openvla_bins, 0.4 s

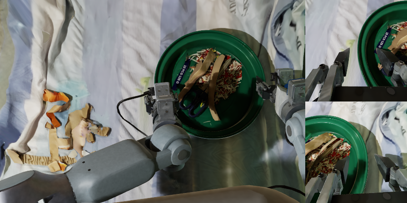R 343 -74 1153, -8 -47 88, 99 -12 3, 50. L 20 -35 1142, -8 -47 88, 99 -11 3, 50. Camera 1201, 0 -29 -96

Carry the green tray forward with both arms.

128 128 128 128 128 128 126 127 128 129 128 128 128 126
